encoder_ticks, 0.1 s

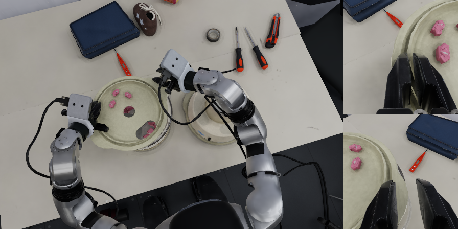R joints -80 -30 14 10 42 74 20, 404 -15 218, 58 65 -50, 74 -67 -1, 23. L joints -60 57 0 -4 -43 81 -26, 384 170 188, 70 -40 -59, -49 -87 1, 6. Camera 138 30 831, 24 -7 -97, -30 -95 0
1133,1710,2207,2158,2528,2886,2276,23,1361,2692,2043,2008,1561,2968,1757,6

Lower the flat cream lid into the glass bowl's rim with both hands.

1089,1744,2223,2198,2518,2899,2259,22,1344,2698,2025,2014,1508,2938,1800,0
